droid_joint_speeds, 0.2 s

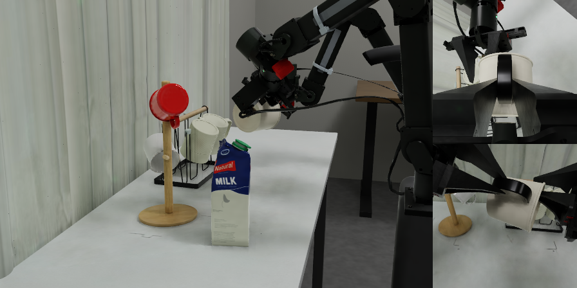R joints 8 122 54 70 -61 153, 430 -43 235, 34 94 1, 83 -31 46, 34. L joints -17 97 66 -19 44 -83, 362 24 261, 23 -82 -52, -66 26 -70, 16. Camera 75 1302 465, 31 -92 -24, -95 -32 0

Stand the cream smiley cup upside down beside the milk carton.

[0.00, -0.05, -0.03, -0.06, 0.03, -0.01, 0.46, 0.00, 0.00, -0.01, 0.01, 0.00, 0.00, 1.00]
